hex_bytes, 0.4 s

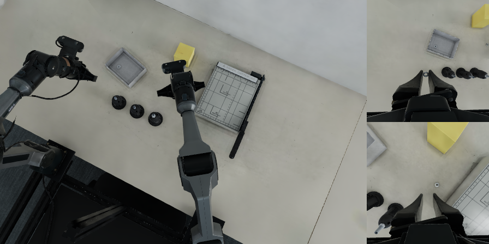R -10 1040 316, -2 99 16, 98 -1 19, 21. L -340 951 363, 14 95 27, 91 -2 -41, 12. Camera 1101, 0 98 19, 100 0 0

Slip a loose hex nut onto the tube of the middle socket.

8388B485B7E3812846CAD800800800800800800FFF
